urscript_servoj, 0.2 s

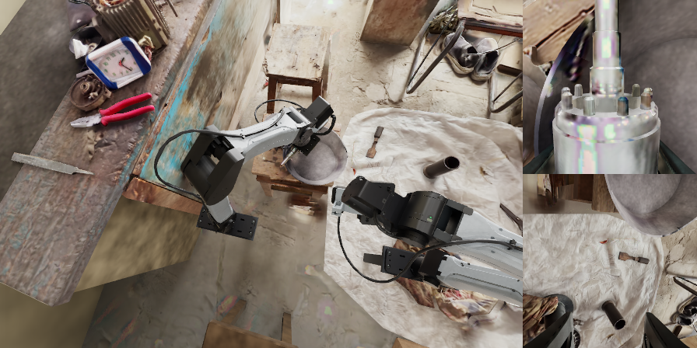R joints 71 75 65 -67 24 -30, 146 -88 183, 45 8 -89, 88 12 45, 47. L joints -36 103 69 -41 -9 -5, 323 107 76, 31 -4 -95, -47 -87 -12, 54. Camera -24 87 797, 27 17 -95, 22 -97 -11
servoj([1.2450, 1.3137, 1.1431, -1.1663, 0.4112, -0.5170]) # right
rq_move(132) # right
servoj([-0.6264, 1.7903, 1.2114, -0.7142, -0.1519, -0.0927]) # left
rq_move(115) # left

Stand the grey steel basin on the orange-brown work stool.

servoj([1.2450, 1.3137, 1.1431, -1.1654, 0.4112, -0.5170]) # right
rq_move(130) # right
servoj([-0.6261, 1.8215, 1.2128, -0.6984, -0.1511, -0.0932]) # left
rq_move(221) # left
